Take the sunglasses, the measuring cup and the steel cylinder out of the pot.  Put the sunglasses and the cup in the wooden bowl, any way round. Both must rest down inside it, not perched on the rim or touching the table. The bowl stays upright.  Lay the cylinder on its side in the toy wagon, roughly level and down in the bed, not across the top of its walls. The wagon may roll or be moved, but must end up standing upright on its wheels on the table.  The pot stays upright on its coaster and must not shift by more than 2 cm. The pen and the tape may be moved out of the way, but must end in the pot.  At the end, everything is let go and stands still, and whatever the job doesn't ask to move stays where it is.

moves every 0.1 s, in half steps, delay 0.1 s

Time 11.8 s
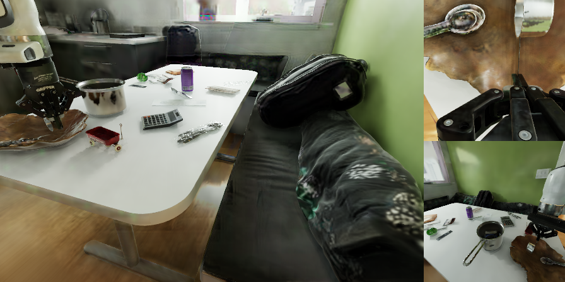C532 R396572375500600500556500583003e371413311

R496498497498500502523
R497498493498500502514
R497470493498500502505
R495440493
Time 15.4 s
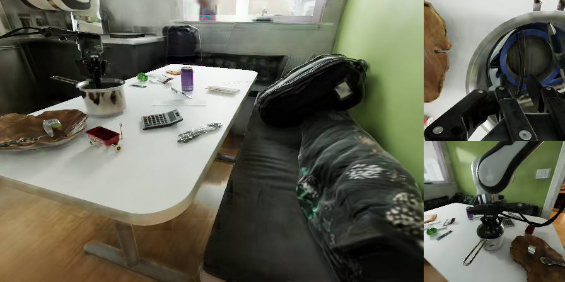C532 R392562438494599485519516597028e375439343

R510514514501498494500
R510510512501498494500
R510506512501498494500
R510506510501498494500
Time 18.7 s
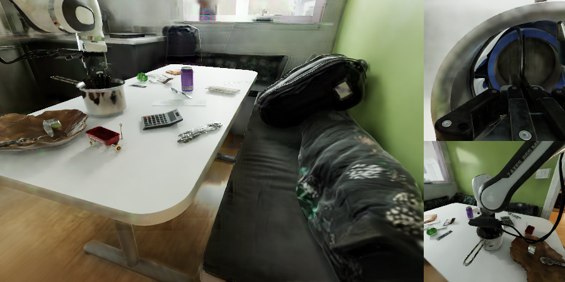C532 R394576440499599486516514598005e375447348

R500472490495498503500
R500450490495498503500
R500426490493498503500
R500398498493498503497
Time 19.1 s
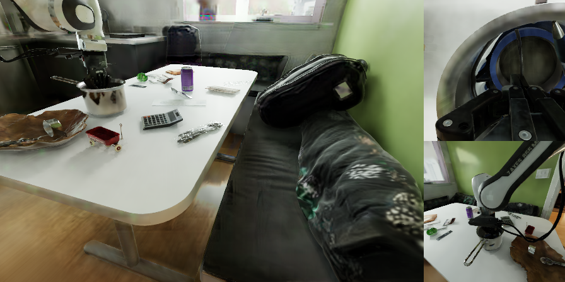C532 R394574440499599485516515598003e375446348

R502378502493498503497
R499360508502488502497
R494350511508478499497
R473380479510468500497
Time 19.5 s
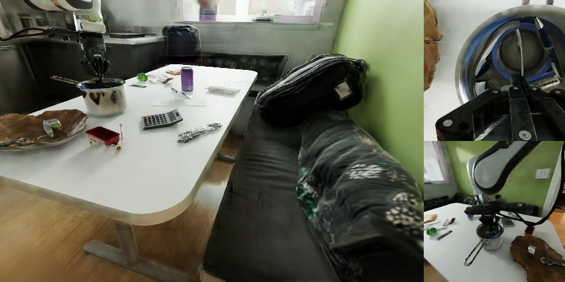C532 R395559442499599485514515598003e374441344

R455414446508462499497
R450452424506464499497
R449482408502466498497
R450500400502466500497
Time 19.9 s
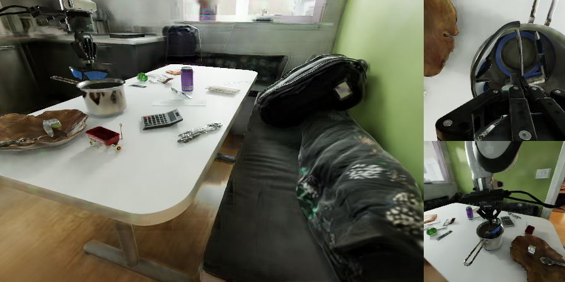C532 R389546440501599489498511599003e372431337

R449508394500466500497
R459504410500472500497
R461504410502472498497
R459506410502470498497
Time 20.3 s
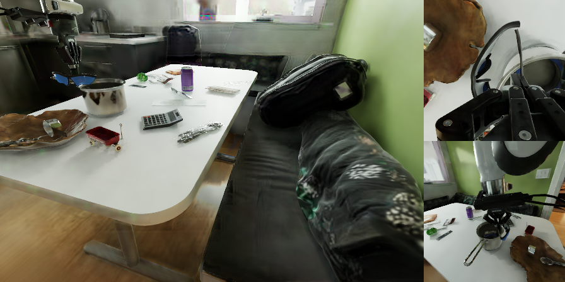C532 R382549428502599488483512598003e370425330

R453510405502466498497
R463506421502472498497
R463508421504472499497
R463512421504470499497
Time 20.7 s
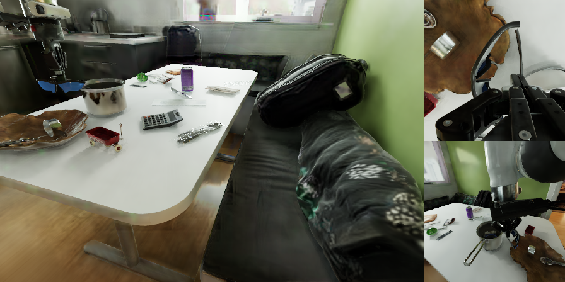C532 R376552418504599488470512595003e368420325

R458518412504466499497
R467510429502474498497
R466512427502472498497
R466514427502470498497
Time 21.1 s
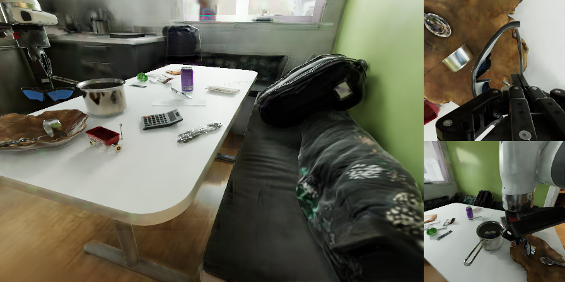C532 R371556408505599489457512590003e366417320

R461522418502466498497
R469516432502474498497
R469520430502474498497
R469522430502472498497
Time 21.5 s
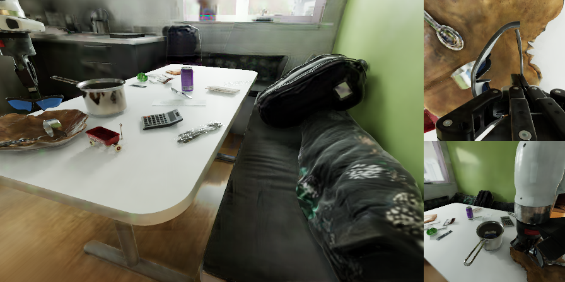C532 R365561399507599489446513583003e364416318

R468526426500470498497
R471522432500474500497
R475522443502476500497
R481522456502478498497
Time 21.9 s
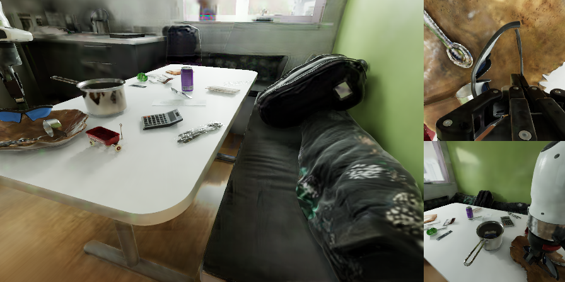C532 R360566390509599488436514575003e363415317

R486520465504480499497
R487518471502482498497
R488516476502484500497
R491516482502488500497
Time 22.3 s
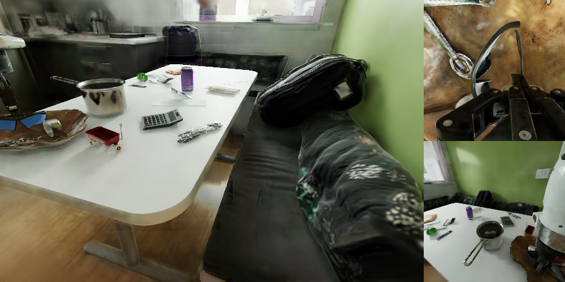C532 R358570385510599489429515569003e363415317

R491516484502488500497
R492516486502490500497
R490516486502490500497
R492516486502492500497
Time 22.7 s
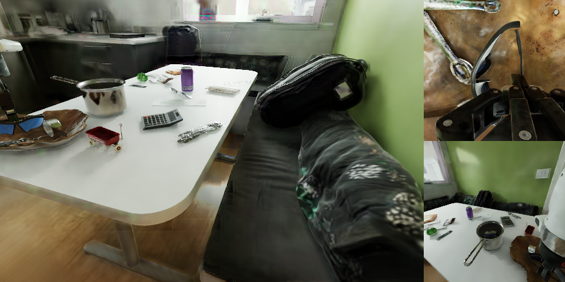C532 R357572383511599490426515566003e362416317

R493512491502494500497
R497506493
R499502496
hold
